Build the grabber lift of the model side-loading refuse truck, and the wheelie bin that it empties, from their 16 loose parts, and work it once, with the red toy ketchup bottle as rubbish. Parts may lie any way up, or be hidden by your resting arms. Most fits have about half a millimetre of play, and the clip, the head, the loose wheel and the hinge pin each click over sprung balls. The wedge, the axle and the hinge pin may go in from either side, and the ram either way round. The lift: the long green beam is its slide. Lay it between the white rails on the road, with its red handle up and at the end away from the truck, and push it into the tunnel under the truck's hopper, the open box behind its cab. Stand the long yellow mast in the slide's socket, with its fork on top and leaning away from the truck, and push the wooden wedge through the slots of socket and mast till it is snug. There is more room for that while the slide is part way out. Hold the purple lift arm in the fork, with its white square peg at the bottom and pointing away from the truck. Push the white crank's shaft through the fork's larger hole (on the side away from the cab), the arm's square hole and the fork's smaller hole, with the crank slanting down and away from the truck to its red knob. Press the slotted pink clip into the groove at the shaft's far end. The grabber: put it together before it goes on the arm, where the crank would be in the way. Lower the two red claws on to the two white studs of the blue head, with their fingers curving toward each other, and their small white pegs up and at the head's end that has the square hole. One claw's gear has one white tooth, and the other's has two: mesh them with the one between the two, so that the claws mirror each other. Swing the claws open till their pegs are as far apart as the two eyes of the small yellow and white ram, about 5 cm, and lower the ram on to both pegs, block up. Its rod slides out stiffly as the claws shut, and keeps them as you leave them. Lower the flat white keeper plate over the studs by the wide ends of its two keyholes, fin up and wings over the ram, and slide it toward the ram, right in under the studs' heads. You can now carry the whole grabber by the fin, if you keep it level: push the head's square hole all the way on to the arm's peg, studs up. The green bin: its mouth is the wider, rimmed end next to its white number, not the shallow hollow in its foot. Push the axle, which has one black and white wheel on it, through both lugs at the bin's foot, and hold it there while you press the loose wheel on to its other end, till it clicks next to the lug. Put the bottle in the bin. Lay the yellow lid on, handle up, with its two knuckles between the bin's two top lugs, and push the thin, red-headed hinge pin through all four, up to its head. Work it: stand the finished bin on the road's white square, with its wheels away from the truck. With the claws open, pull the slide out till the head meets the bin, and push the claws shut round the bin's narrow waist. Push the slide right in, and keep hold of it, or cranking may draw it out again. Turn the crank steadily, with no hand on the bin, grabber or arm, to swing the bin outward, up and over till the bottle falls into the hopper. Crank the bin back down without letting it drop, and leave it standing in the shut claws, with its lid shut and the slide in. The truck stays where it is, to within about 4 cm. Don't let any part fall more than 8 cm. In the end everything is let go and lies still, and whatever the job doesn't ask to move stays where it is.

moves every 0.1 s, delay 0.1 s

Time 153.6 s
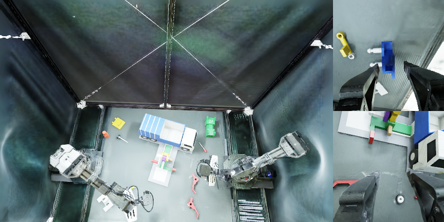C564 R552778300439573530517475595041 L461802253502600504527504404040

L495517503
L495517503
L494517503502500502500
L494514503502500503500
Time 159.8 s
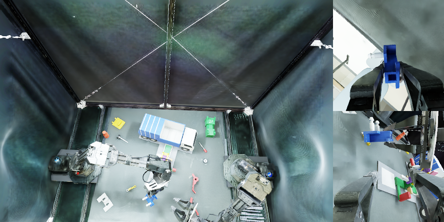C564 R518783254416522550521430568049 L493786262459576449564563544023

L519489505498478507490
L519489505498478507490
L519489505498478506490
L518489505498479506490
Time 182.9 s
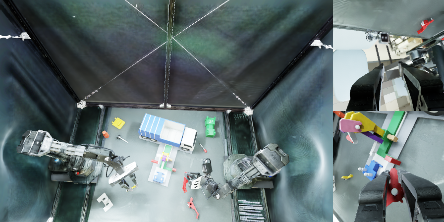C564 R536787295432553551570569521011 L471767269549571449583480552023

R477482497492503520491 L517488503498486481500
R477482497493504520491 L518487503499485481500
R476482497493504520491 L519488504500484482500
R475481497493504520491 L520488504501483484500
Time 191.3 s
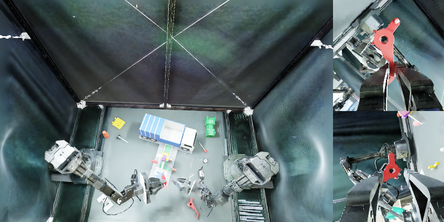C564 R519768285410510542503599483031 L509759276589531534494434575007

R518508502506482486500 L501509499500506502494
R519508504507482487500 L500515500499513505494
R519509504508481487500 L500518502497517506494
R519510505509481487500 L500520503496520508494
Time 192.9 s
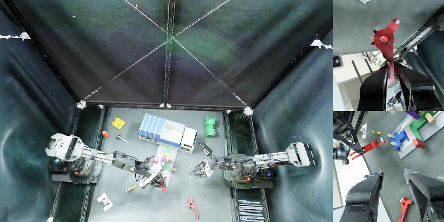C564 R543774295418557488543573553031 L508779274557576469577463551007

R512507509515487487500 L500520502509511519494
R511506509514487487500 L500519501510510519494
R510506510513487487500 L500518502511509518494
R512506512511489487500 L500517501512508518494
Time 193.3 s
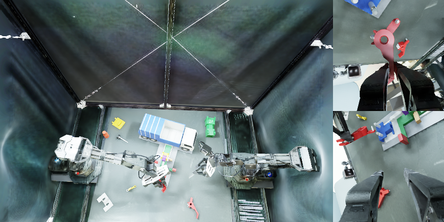C564 R549776298431572487542554573031 L508785275533591475591477535007

R514507514510491487500 L499517500513508518494
R509505509506495491500 L499516497514507517494
R502502503502498495500 L498516497515506516494
R498500500 L498515498516505515494
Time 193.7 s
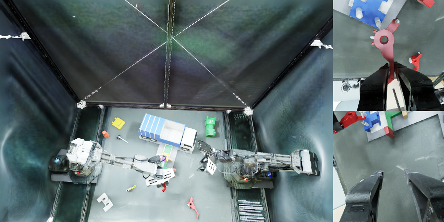C564 R552778301439578489542544579031 L508789275515598489596488525007

R497500499 L498514499517505515494
R497500499 L499514500518503514494
R497500499 L498514500519502513494
R497501499 L498508499513501509494
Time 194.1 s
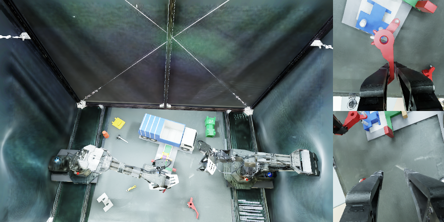C564 R552777301439579488542544579031 L508795274498599512598500519007

R498501499 L498507499509501507494
L500508500507500505494
L499510502507499505494
L499510500507499505494
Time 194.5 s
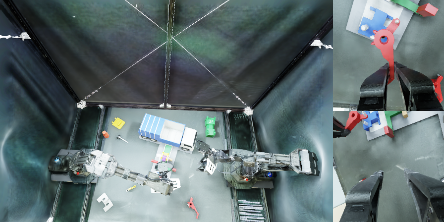C564 R552778301440579488542544579031 L508797275493598520598503519007

L498508498507499505494
L499506499505499504494
L498503499502500503494
hold
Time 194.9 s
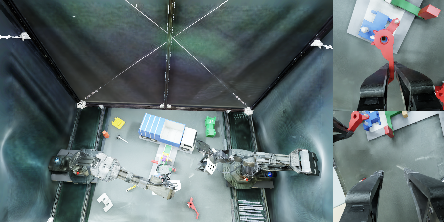C564 R551778301440579488542544579031 L508799274490596526598505519007

hold
L498501499
L498501499
hold
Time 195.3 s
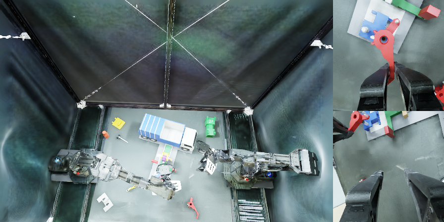C564 R551778301440579488542544579031 L508799275489596527598506519007

hold
hold
L500500499499500498494
L499498499498500496494
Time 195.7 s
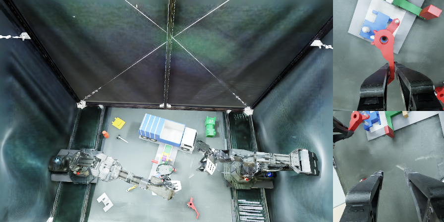C564 R551778301440579488542544579031 L508799274489596526598506519007

L498498500499500497494
L499494500
L499495500
L499498501
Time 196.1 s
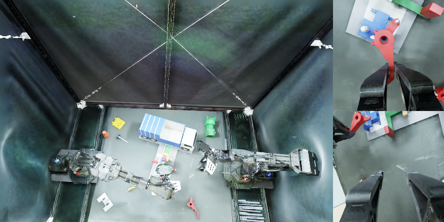C564 R551778301440579488542544579031 L508801274490596525598505519007

L499499501
L499501500
hold
L498498501
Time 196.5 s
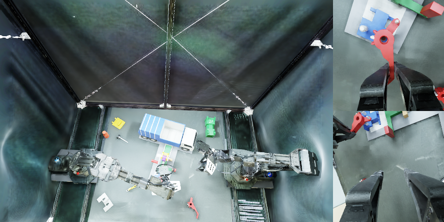C564 R551778301440579488542544579031 L508802274491596525598504519007

L498497501
L499497501
L498496501
L499496500
L499496500
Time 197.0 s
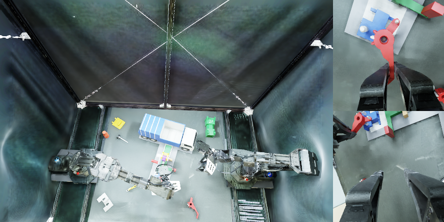C564 R551778301440579488542544579031 L508802274491596525598505519007

L500496500
L500497499
hold
hold
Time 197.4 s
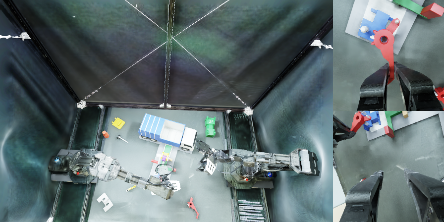C564 R551778301440579488542544579031 L508801274491596525598504519007

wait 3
L500499500500500499494
L501500501
L501502501
L500503501
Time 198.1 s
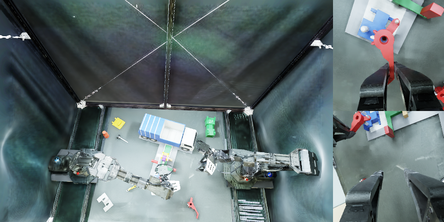C564 R551778301440579488542544579031 L508801274492596525598503519007

L500504501
L500504500
L500504500
L500506501
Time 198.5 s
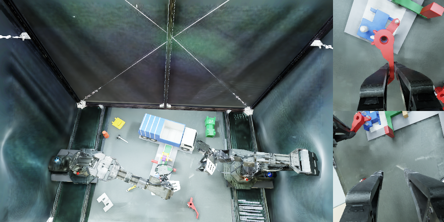C564 R551778301440579488542544579031 L508802274493596525598503519007

L500507501
L499506501
L499506501
L499505501
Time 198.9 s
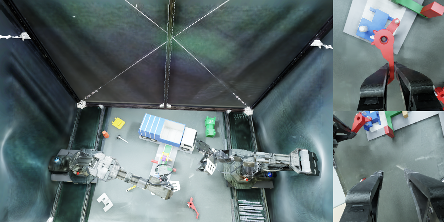C564 R551778301440579488542544579031 L508802274493597525598502519007

L500505501
L500504501
L500504501
L500504501
L500504500
L500504500
L500503500
L500503500
hold
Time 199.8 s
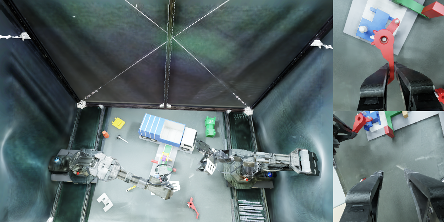C564 R551778301440579488542544579031 L508803274492596525598503519007

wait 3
L500502500
L500504500
L499506500
L498509500
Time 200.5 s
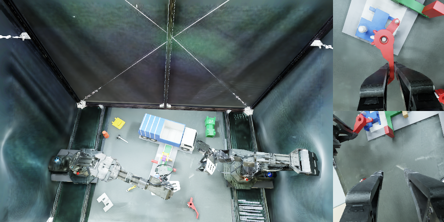C564 R551778301440579488542544579031 L508804274493596525598502519007

L498510501
L498511501
L498508501
L497509501
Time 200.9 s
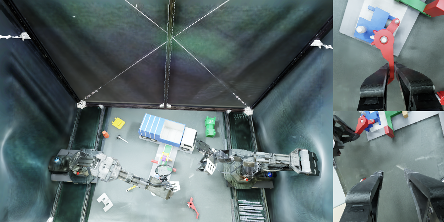C564 R551778301440579488542544579031 L508806274493596525598502519007

L497511501
L497511500
L497509500
L497507500
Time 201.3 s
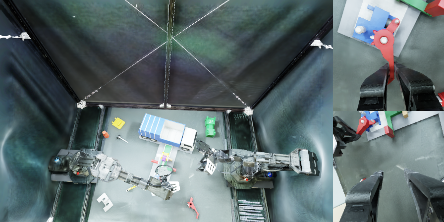C564 R551778301440579488542544579031 L508808274493596526598502519007

L497503500
L497502500
L497502500
L498501500
L498501500
L498501500
hold
L499501500501500501522
L499501501501500500522
L500500500501500500516
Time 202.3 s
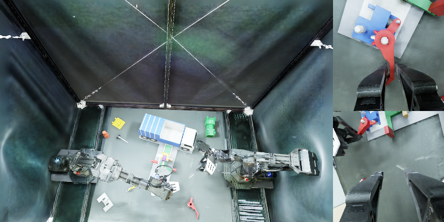C564 R551778301440579488542544579031 L507810274492596526598503519026

L502498500
L502498500
L503498500
L502498499
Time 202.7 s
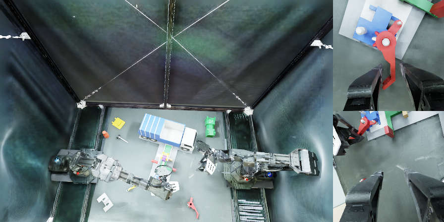C564 R551778301440579488542544579031 L507810275492596527598503519027

R500496497501497501500 L502491497
R500492494501495501500 L503483496499500499500
R498493488502488504500 L503473493
R497495483503482506500 L502464491
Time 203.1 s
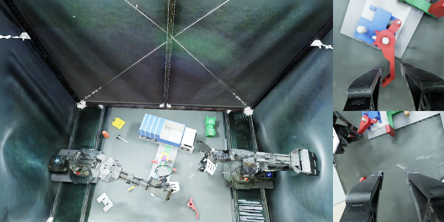C564 R552777299440579485536543583031 L507807274491596527598504520027

R497499484503482506500 L493459490498505498500
R499504487502485504500 L483457489498510498500
R500506489501488503500 L476460490498512499500
R501509490501489502500 L468469493499513500500
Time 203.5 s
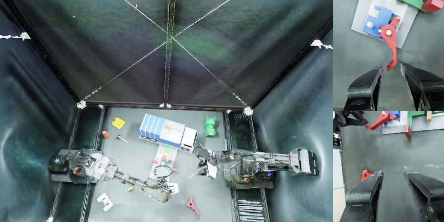C564 R550776293439575475514542590031 L503795271494596526599503511027

R502510490501488502500 L464475496499514500500
R502510490501488502500 L461478497499515500500
R503508493500493501500 L474485498499510500500
R503508493500492501500 L473488498500510500500
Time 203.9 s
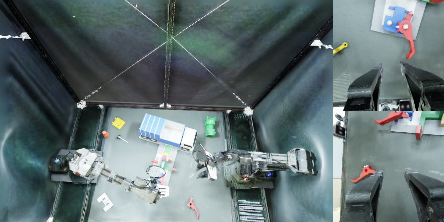C564 R550778290440573468499540592031 L491788269497596526600504496027

R502509492501490502500 L467489500500512500500
R502510490501488502500 L461486499499514500500
R503508493500492501500 L473491499499510500500
R503509493500492501500 L473492499500510500500
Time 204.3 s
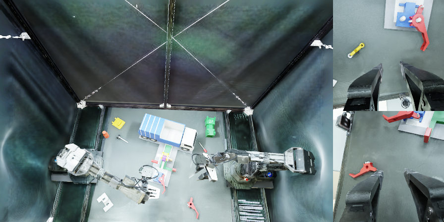C564 R550780287442572461485537592031 L480784269501597526598504482027

R503510492501490502500 L467493500500512501500
R503511490501488502500 L460491499500515501500
R503508493500492500500 L472494499500510500500
R503508493500492500500 L472496500500509501500
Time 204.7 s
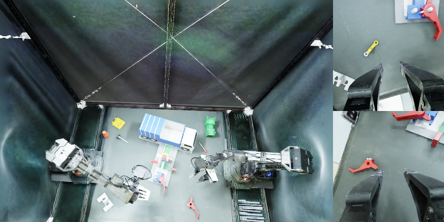C564 R550783284446571455471534589031 L468780269504597526595505468027

R502508492501489502500 L466497501500509501500
R501509490501487503500 L460495501500511501500
R501505493500492502500 L472497499500508501500
R500506492501490503500 L486501500500504501500
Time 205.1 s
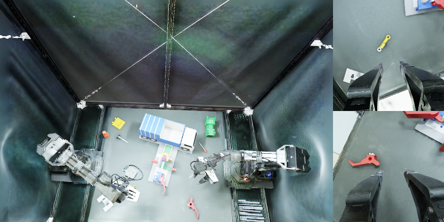C564 R550785282450571451459531586031 L458778269507597525591504459027

R500509489502484504500 L495504501
R500511486502480505500 L497504502
R499510484502480505500 L498503501
R499510484502480506500 L498503501
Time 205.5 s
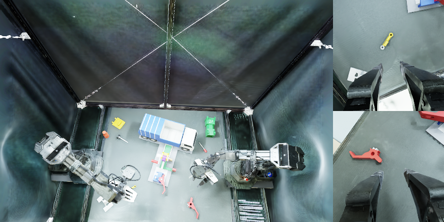C564 R551790278457571443440524576031 L457778269507597525591504459027

R498510484502479506500 L499503501
R499510484502478506500 L499502501
R499510485502478505500
R499511485503479505500
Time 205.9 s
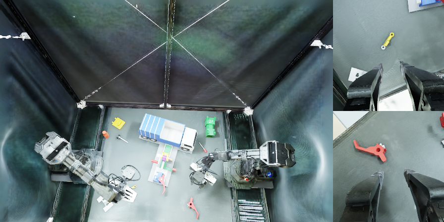C564 R551795274469571436420517558031 L456779269506597525591505458027

R500511486503479506500
R500512486503478506500
R500511487502479505500
R501506490501486504500
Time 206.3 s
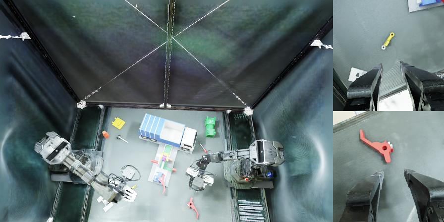C564 R550800270481572433407509536031 L456779269506597525591505458027

R502505492501490503500
R501504493500492502500
R500504493500493502500
R501504493500494502500
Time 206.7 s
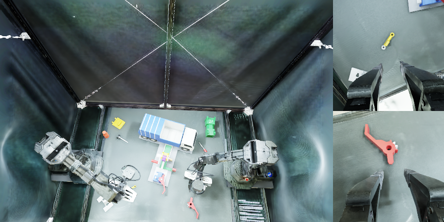C564 R550803268486573433404506526031 L456779269506597525591505458027

R501504494500494502500
R500504494500494502500
R500503494500495501500
R501500496500497501500
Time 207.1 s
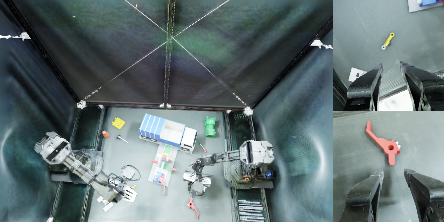C564 R550806267489573433402504520031 L456779269506597525591505458027

R501498497
R501496498
R501496498
R501496497
R501496498
R501496498
R501496498
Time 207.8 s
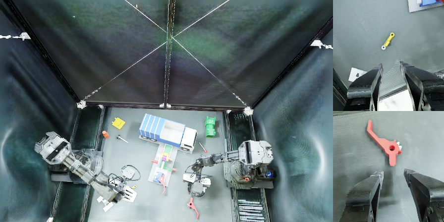C564 R551806266490573433402504519031 L456779269506597525591505458027

R501497498
R500498499
hold
hold
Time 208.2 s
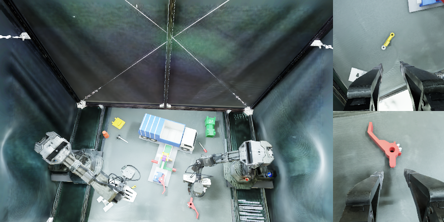C564 R551805266490573432402503519031 L456779269506597525591505458027

hold
R499502498499501499500
R498504497498502498500
R497510492
R497514489
R498515488
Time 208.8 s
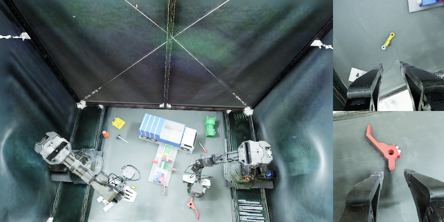C564 R550807264489572431402505520031 L456779269506597525591505458027

R498511493
R498510495
R498509495
R498510495
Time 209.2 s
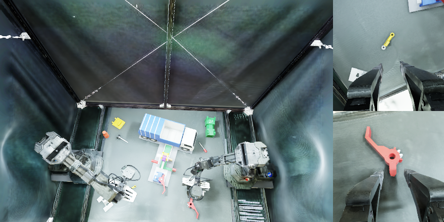C564 R549809261489572431402505520031 L456779269506597525591505458027

R498510494
R498510494
R498509494
R497507497
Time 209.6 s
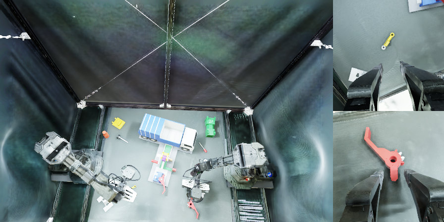C564 R549812259489572431402505520031 L456779269506597525591505458027

R497505499
R498504500
R499503500
R499503500
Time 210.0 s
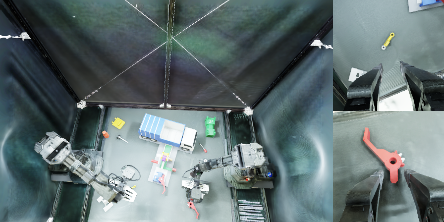C564 R549812259489572431402505520031 L456779269506597525591505458027

R499502501
hold
hold
hold
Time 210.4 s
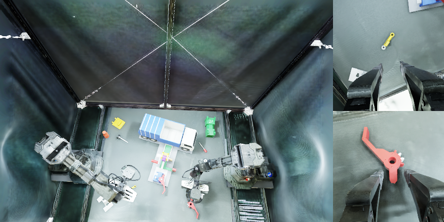C564 R549813259490572431402505520031 L456779269506597525591505458027

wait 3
R500500500500500500469
R500501500500500500469
R500500500500500500484
R500500500500500500490
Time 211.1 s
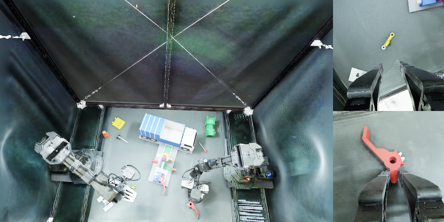C564 R549813259490572431402505520011 L456779269506597525591505458027

R500500500500500500490
R500500500500500500490
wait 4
R500495500 L504496498501502498495
R500489501 L508490497502504496495
R500480500 L513484494507509494500
R498472500 L516480491510514492500
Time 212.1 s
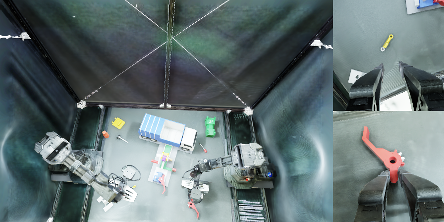C564 R549811259491572431402507520011 L458777270510596528589504455023

R496470501504497508490 L518478490513516491500
R495471502508495514490 L519477490514516490500
R495477501512493517490 L520476490515515490500
R496482501513492517490 L520475491515515490500
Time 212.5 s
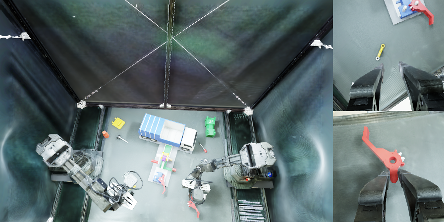C564 R548802259485576437401493515011 L464771267525588540580505440023

R498486502514492516490 L521475491516514489500
R498487503514492516490 L521474491517513489500
R498487503514492516490 L522474491518512489500
R497488504513493516490 L522473491518511489500
